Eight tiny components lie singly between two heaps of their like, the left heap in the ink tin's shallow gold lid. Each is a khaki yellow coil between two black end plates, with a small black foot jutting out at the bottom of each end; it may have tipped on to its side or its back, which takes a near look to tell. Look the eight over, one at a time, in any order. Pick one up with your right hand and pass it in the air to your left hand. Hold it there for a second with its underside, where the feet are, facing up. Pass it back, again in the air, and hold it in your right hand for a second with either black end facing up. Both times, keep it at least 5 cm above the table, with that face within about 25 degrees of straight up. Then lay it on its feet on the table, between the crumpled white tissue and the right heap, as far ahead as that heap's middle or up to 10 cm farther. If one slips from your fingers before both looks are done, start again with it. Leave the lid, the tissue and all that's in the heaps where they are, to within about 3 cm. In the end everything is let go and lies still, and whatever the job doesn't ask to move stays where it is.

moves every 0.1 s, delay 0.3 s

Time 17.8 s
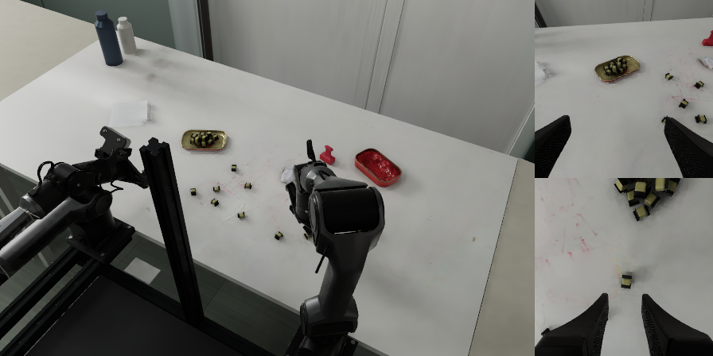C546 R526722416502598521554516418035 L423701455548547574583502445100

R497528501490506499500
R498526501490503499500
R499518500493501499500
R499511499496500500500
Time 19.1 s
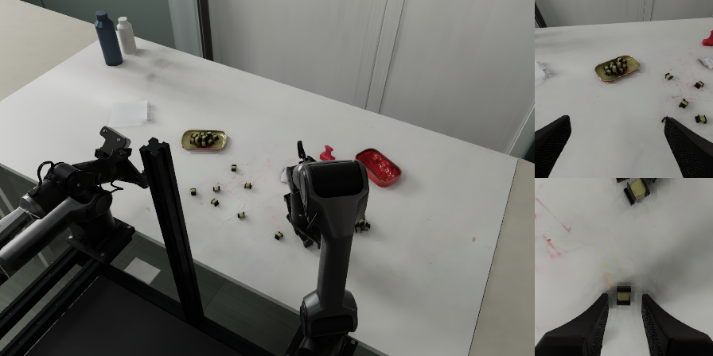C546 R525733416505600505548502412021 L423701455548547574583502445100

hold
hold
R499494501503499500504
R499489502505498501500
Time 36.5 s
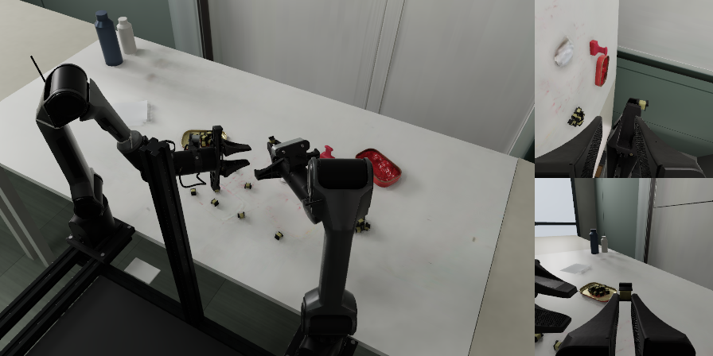C546 R504690461453507588588498547012 L486692453590518539506405529033

hold
hold
hold
hold
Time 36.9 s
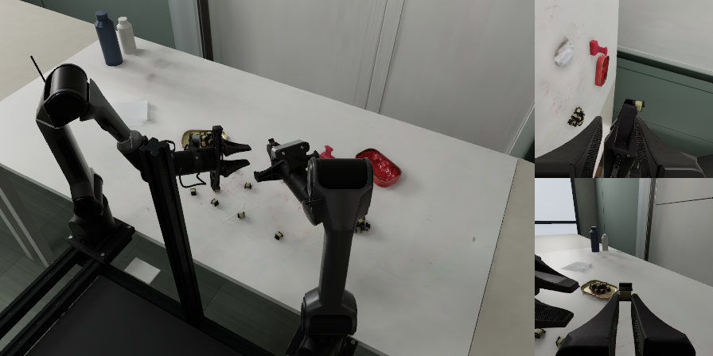C546 R504691460453508588588499547012 L486692453590518539506405529033

hold
hold
hold
hold
hold
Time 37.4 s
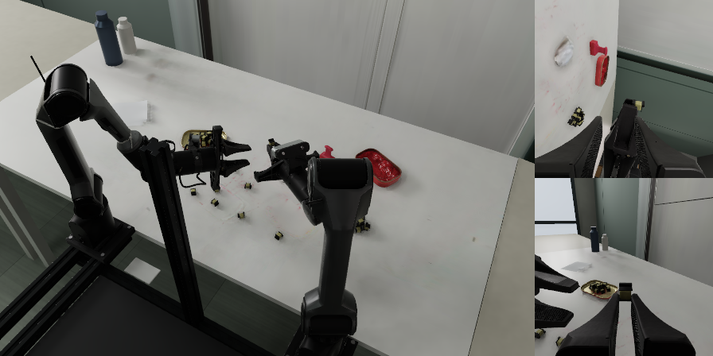C546 R504691460453508588588499547012 L486692453590518539506405529033

hold
hold
hold
hold
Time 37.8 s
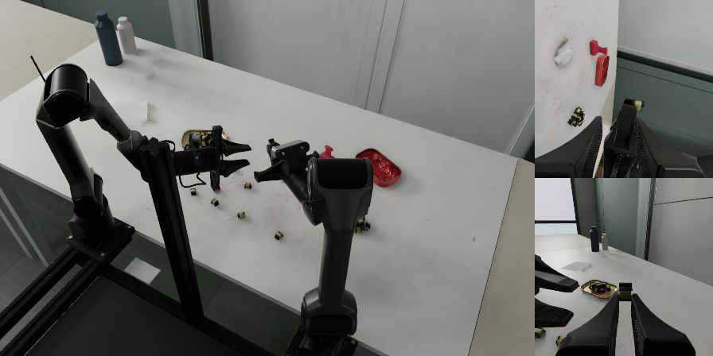C546 R504691460453509588588499547012 L486692453590518539506405529033

R506502502498503499500
R512505504496505499500
R525512507487512497500
R535516510480517495500
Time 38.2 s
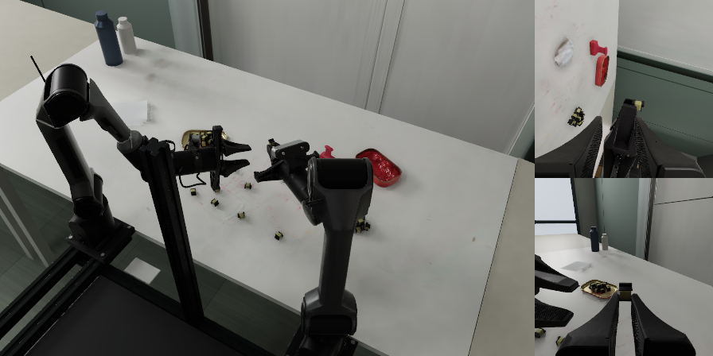C546 R504692460453509588588499547012 L486692453590518539506405529033

R542521512471522495500
R543524514466525497500
R539525512462526500500
R533526508461527502500
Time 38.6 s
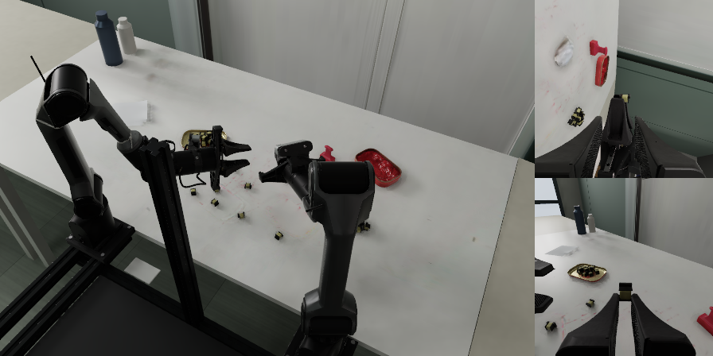C546 R513700462468532589594502533012 L486692453590518539506405529033

R527526505460527504500
R523529503459527506500
R518533501457527509500
R515534499456527510500
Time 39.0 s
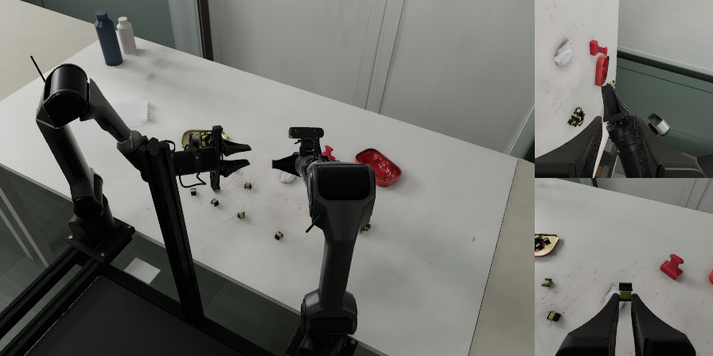C546 R526710464494569572600508501012 L486692453590518539506405529033

R511536497459524510500
R510538496462522509500
R508531496475514506500
R504522496486508503500
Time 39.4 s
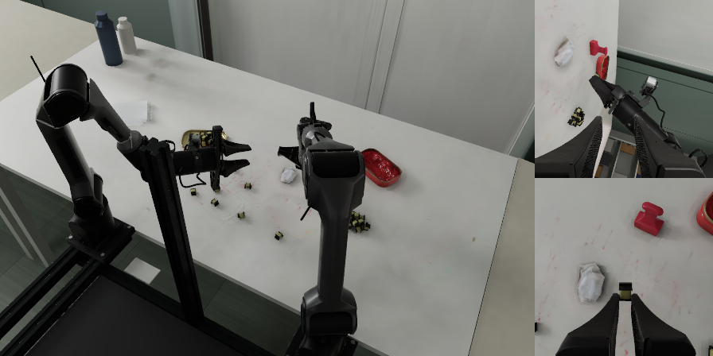C546 R530722463503595531594507467012 L486692453590518539506405529033

R502511499495503501500
R501503502
R501498503
R501497504
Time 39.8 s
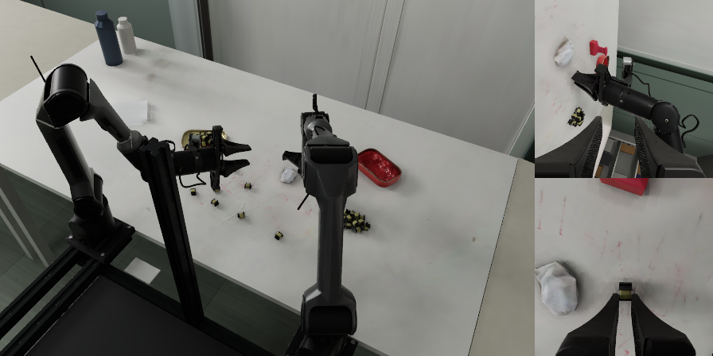C546 R532732461502600507589501455012 L486692453590518539506405529033

R501497504
R501496504
R501497503
R501498502
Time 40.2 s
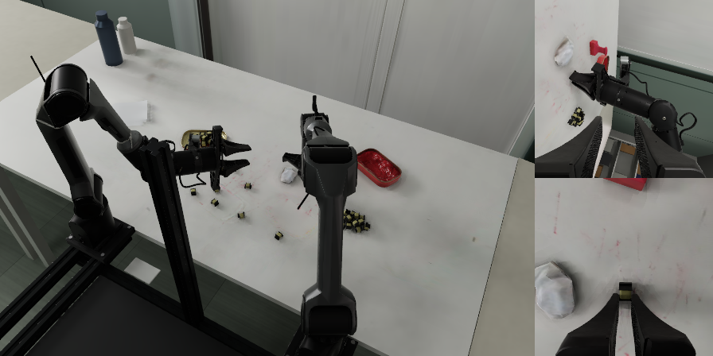C546 R532732461502600507589501455012 L486692453590518539506405529033

hold
hold
hold
hold
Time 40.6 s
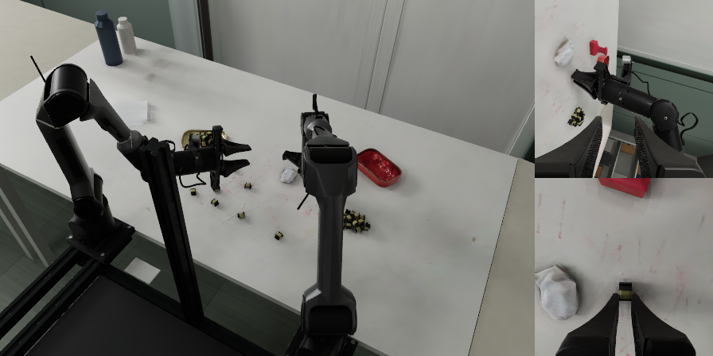C546 R532732462502600508589502455012 L486692453590518539506405529033

hold
R500500499499500500516
R500500499499500500516
R499495497500500500511
R497490495501499500500
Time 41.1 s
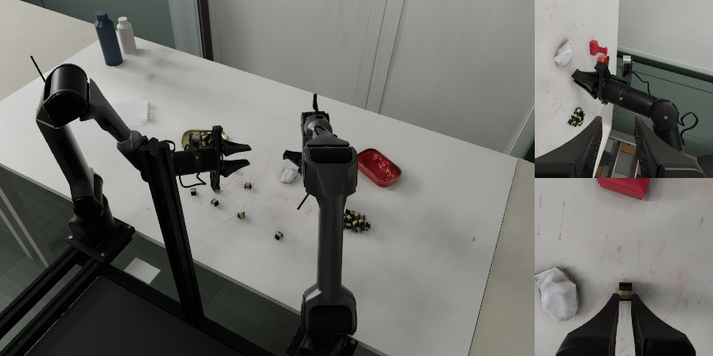C546 R532732462502600508589502455018 L486692453590518539506405529033

R490482482503504501500
R483475469505508501500
R473477454506511502500
R464481446507512502500
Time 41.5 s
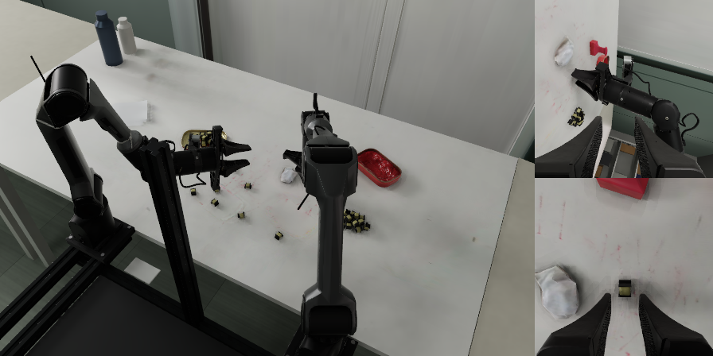C546 R532729460502600508588502453029 L486692453590518539506405529033

R462489440506510502505
R462494437506508502505
R463500437505504503500
R463503437504501503500
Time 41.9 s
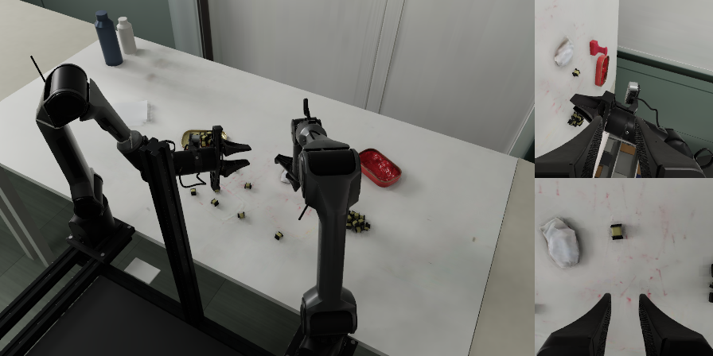C546 R522722442501599512581506441031 L486692453590518539506405529033

R471507450503499502500
R478509462501498501500
R488507479
R494506489500497499500
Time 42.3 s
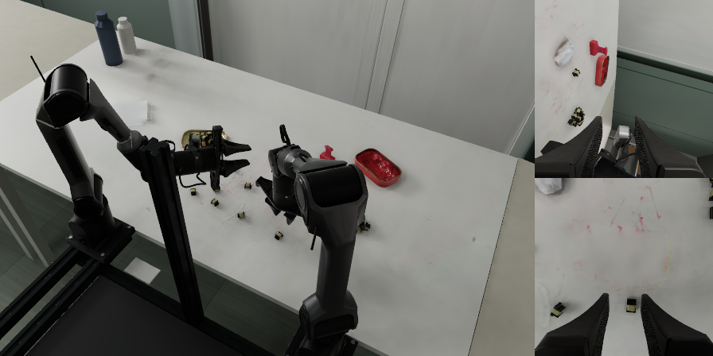C546 R510723420499599515578510439033 L486692453590518539506405529033

R498503496501497499500
R499502498
R500502498
R500502498
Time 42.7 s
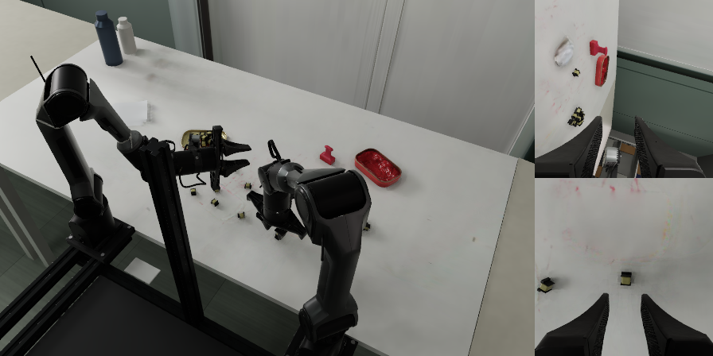C546 R507725415498599515578510438033 L486692453590518539506405529033

R501501498
R500501498
R500501498
hold
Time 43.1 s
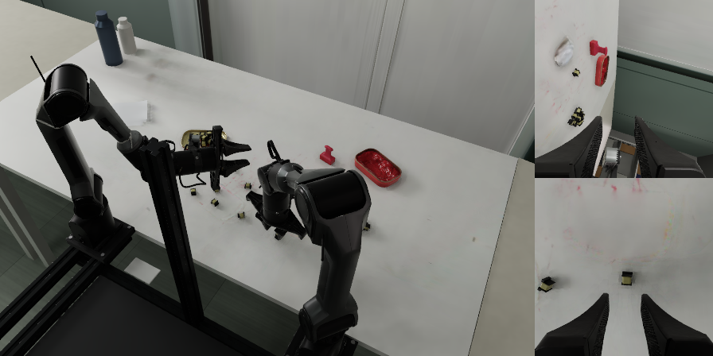C546 R507725415498599515578510439033 L486692453590518539506405529033

hold
hold
hold
R500504502498502499500
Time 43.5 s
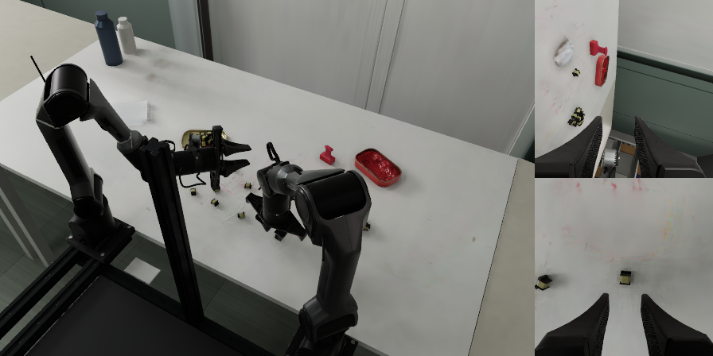C546 R507725415499599515579510440033 L486692453590518539506405529033

R500508504497504499500
R500517505494505498500
R500523505492504497500
R500519504493503497500
R500513503495502498500
R500506502497501499500
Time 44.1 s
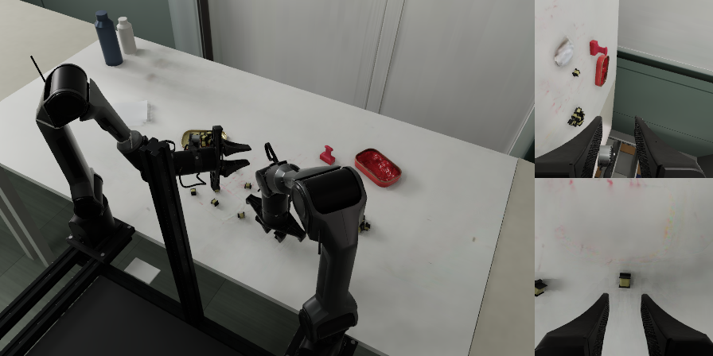C546 R507729415501599511578506437033 L486692453590518539506405529033

R500503502
R500501502
R500501502
R500501502
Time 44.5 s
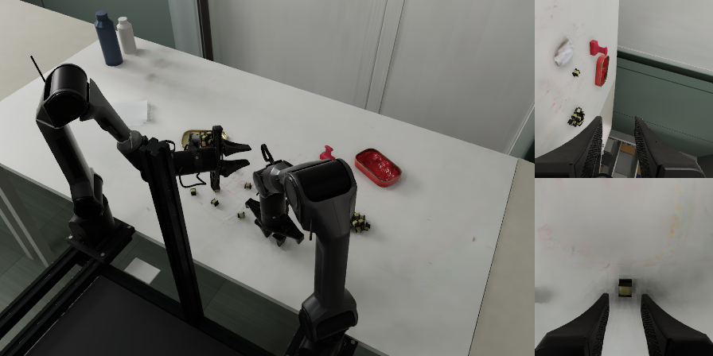C546 R507732415503600507577503436033 L486692453590518539506405529033

hold
hold
hold
hold
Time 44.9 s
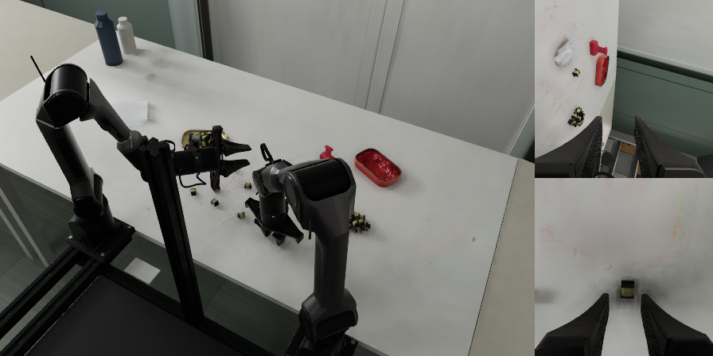C546 R507732416503600507577502436033 L486692453590518539506405529033

hold
R500500500500501500475
R500500500500501500475
R500500500500500500488
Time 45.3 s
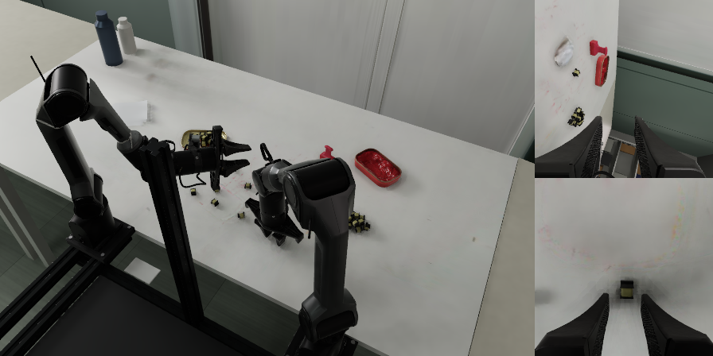C546 R507733416503600507577502436033 L486692453590518539506405529033

hold
hold
hold
R499495501503499501504
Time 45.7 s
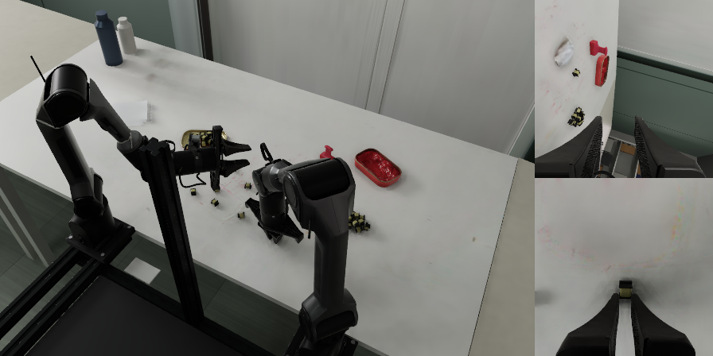C546 R507732416503600507577502436012 L486692453590518539506405529033

R499489502505498502500
R499484505512486502500
R500482505517474501500
R500481509523461498500
R499480512527454495500
R498479515529451492500
R498479516530450489500
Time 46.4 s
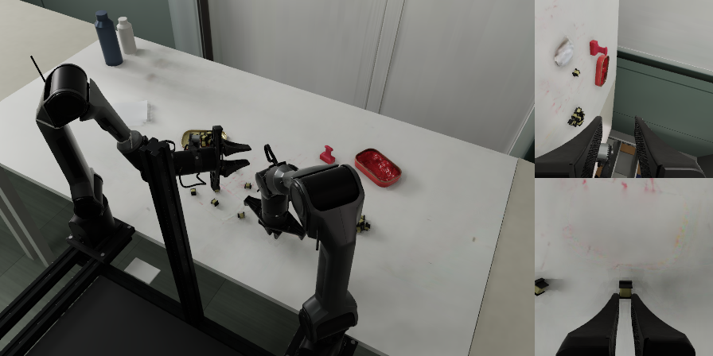C546 R507728418498598521588512455012 L486692453590518539506405529033

R498479518531451486500
R497478519533452483500
R496477520534454480500
R495476520534455478500
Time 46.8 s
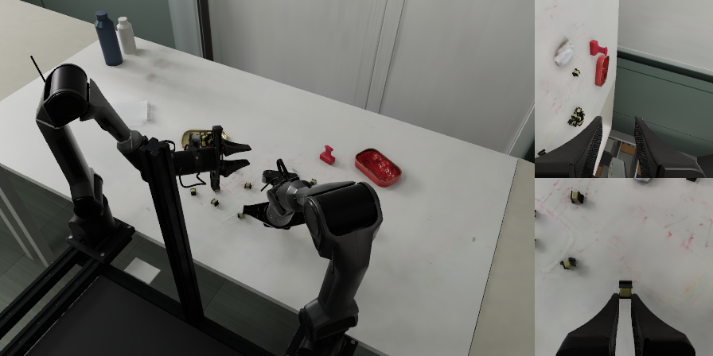C546 R508722424487588546599509510012 L486692453590518539506405529033

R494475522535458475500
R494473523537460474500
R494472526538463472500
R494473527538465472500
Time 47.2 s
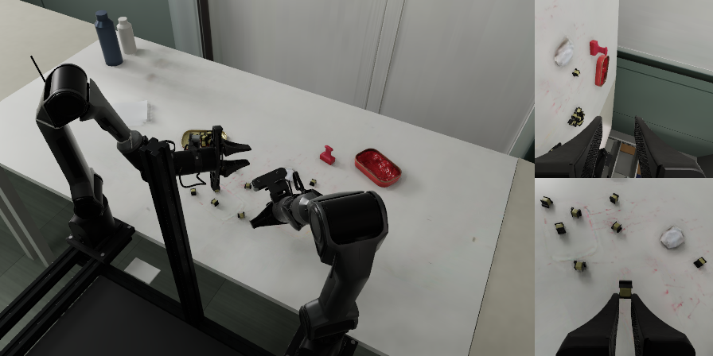C546 R507715433476572565580477555012 L486692453590518539506405529033

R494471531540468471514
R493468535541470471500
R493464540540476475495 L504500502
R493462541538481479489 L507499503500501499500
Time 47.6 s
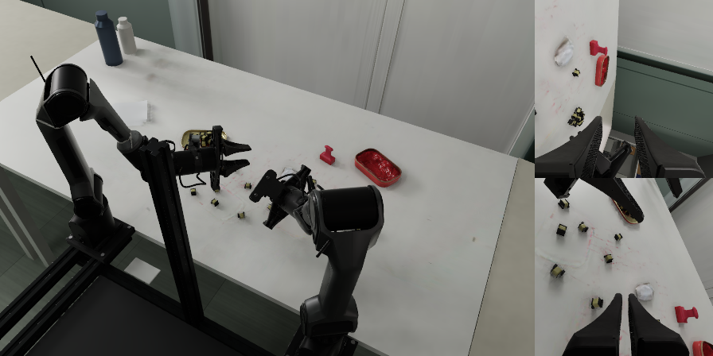C546 R506706443465551579542433561013 L486692453590518539506405529033

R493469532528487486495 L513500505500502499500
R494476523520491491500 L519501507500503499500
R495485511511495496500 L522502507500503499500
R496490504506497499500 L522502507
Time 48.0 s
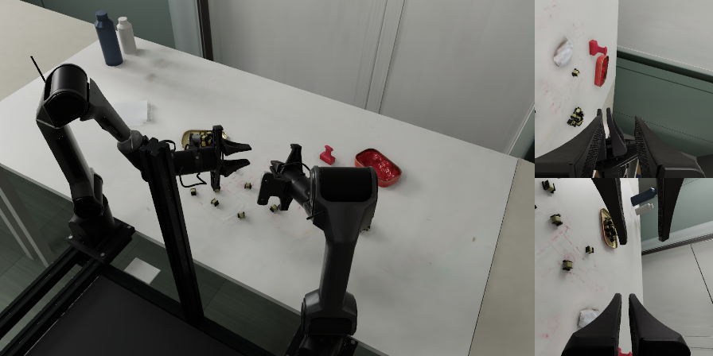C546 R504696457456528585510407535007 L487692453590518539506405529033

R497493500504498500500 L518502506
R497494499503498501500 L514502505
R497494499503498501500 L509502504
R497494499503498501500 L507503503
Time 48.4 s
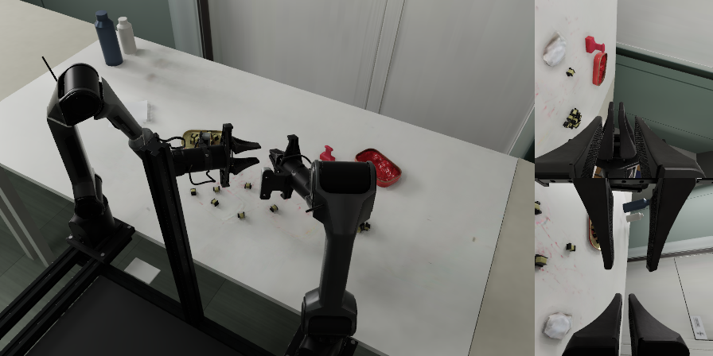C546 R503694460454523586506404529007 L493692455591517537506404529033

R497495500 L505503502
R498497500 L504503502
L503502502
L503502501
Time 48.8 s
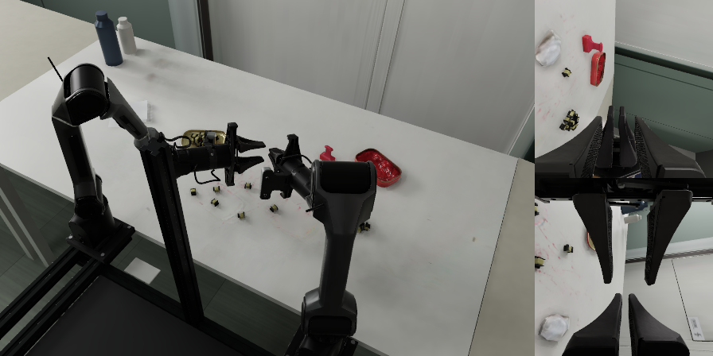C546 R503692460453521586506404527007 L495693456591517537506404529033

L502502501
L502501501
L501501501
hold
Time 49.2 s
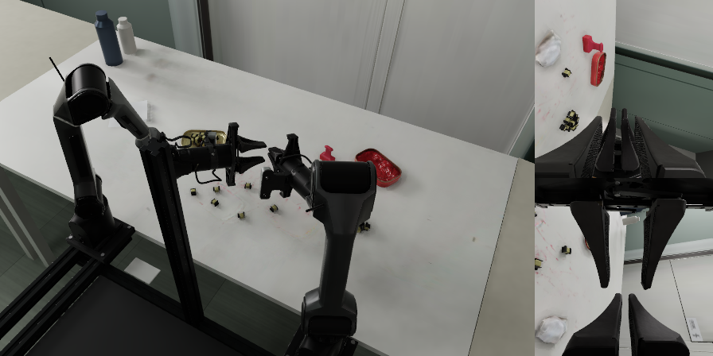C546 R502692460453520586506404526007 L496693456592517537506404529033

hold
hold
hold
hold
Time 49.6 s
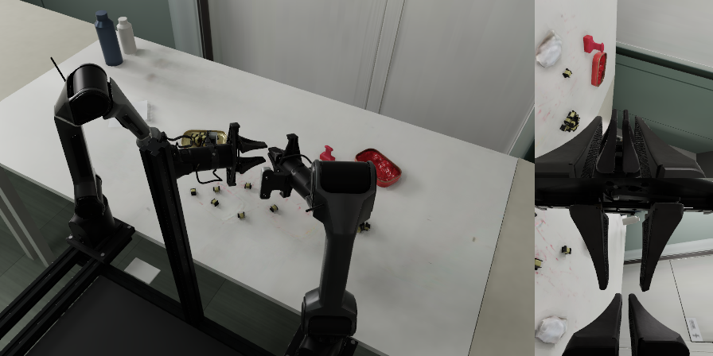C546 R502692460453520586506404526007 L496693456591517537506405529033

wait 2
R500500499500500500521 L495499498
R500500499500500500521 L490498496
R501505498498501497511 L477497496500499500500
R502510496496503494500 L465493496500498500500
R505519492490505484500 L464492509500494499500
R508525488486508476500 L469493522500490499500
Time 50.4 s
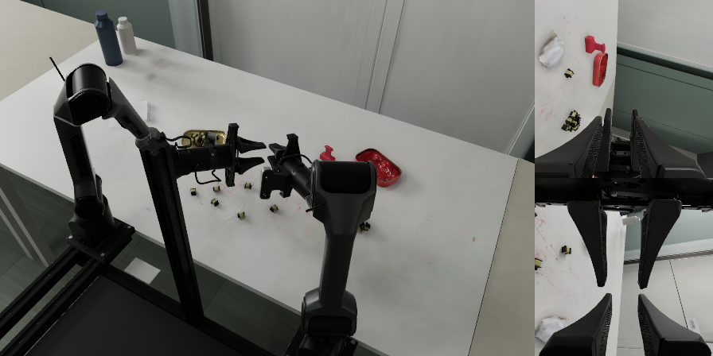C546 R502692460453521586506404526027 L493694456591518537507405529033

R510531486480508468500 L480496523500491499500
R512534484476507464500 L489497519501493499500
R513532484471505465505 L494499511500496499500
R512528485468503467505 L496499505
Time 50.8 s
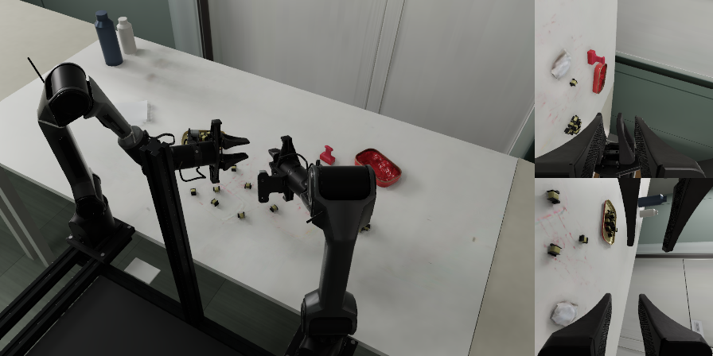C546 R503699457464540584484408537028 L484692460588518544504405530033

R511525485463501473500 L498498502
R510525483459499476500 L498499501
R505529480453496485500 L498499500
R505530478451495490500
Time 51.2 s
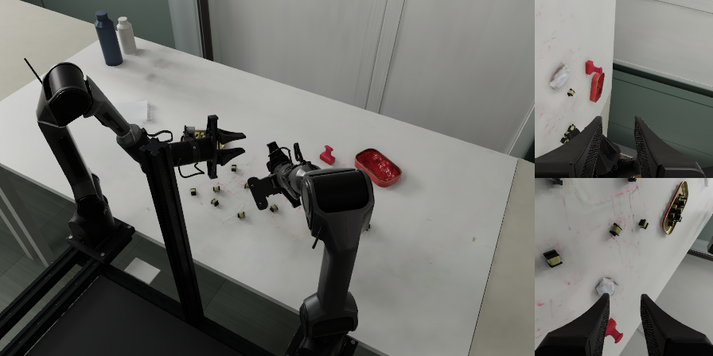C546 R506709455490574567453437562032 L482692463587518546503405530033

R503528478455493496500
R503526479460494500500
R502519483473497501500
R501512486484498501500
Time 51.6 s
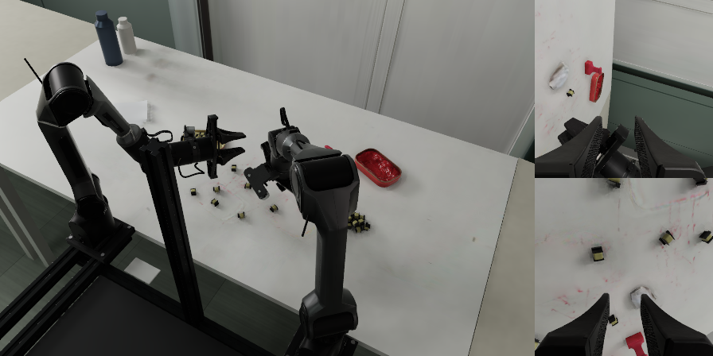C546 R508719452502597524443481580032 L482691463587517547503405530033

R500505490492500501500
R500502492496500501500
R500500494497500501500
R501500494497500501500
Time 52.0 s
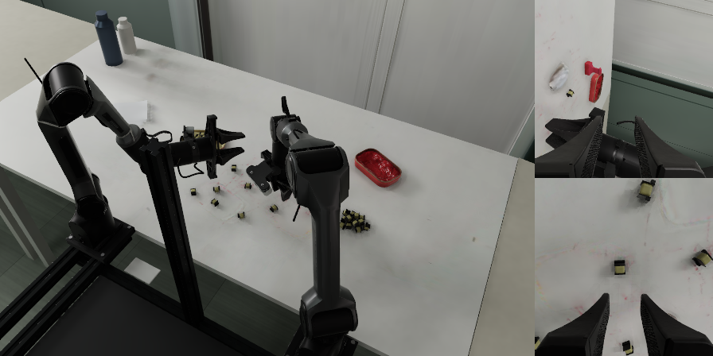C546 R508724449501600503440498580032 L482692463587517547503405530033

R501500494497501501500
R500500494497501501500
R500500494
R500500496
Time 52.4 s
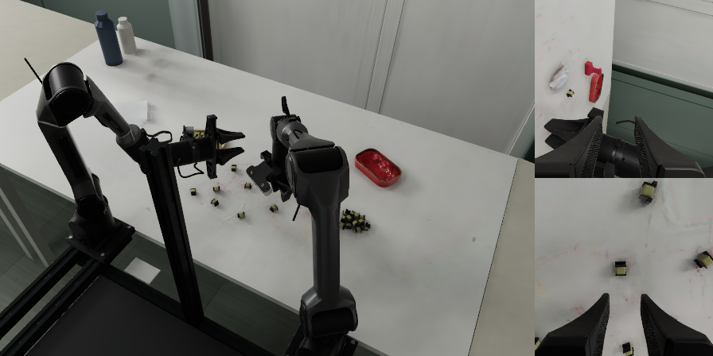C546 R508724449501600503440498580032 L482692463587517547502405530033

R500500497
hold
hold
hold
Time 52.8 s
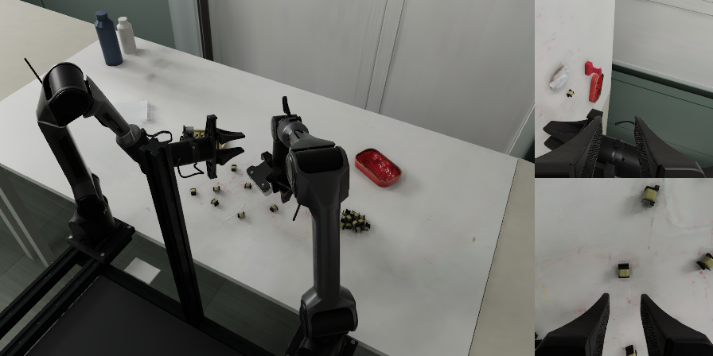C546 R508724448500600501441499581032 L482692463587517547502405530033

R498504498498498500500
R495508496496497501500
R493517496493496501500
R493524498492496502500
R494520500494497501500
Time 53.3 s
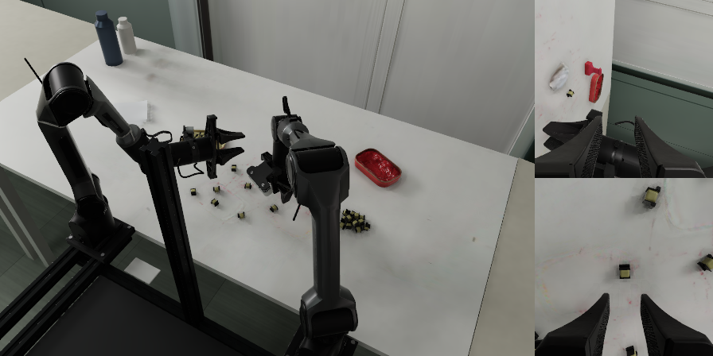C546 R508725447500600499440501580032 L482692463587517547502405530033

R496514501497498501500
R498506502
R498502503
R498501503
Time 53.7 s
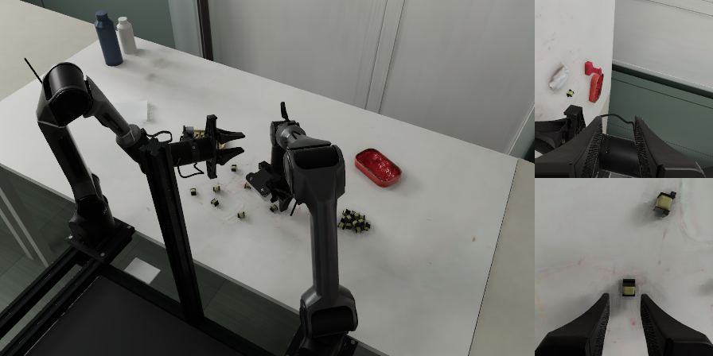C546 R507732445499600491438507578032 L482692463587517547502405530033

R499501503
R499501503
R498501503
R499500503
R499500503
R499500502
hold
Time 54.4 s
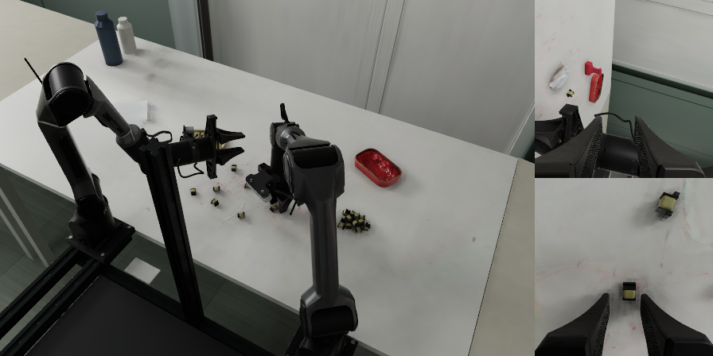C546 R507733445499600490437507577032 L482692463587517547502405530033

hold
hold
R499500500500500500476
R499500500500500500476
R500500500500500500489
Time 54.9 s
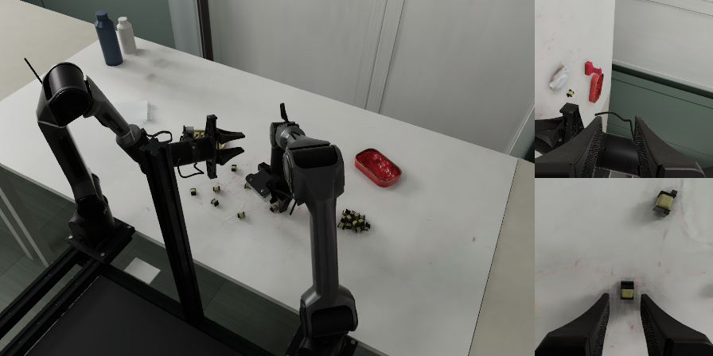C546 R507732446499600491437506578032 L482692463587517547502405530033

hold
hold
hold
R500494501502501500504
